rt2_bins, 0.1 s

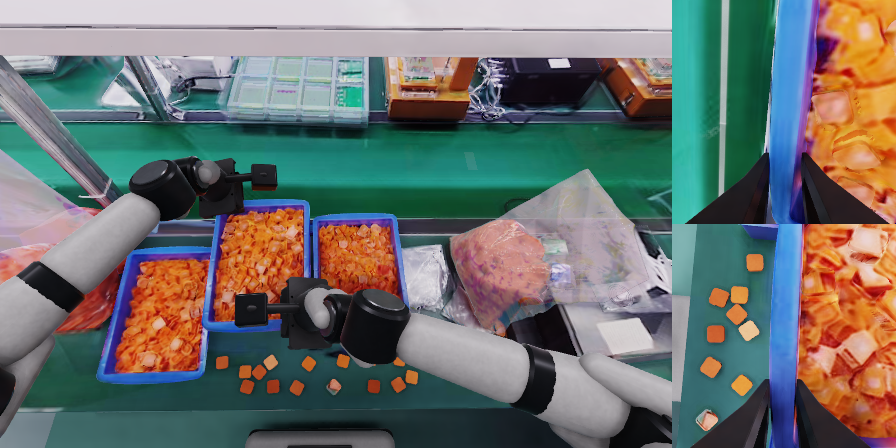R 353 36 148, 4 47 -88, 99 7 9, 17. L 586 144 144, 20 -19 -96, -98 -11 -18, 20. Camera 198 -35 753, 49 -2 -87, -1 -100 1

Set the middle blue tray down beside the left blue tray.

0 122 135 133 128 128 128 231 122 135 134 128 128 128 225
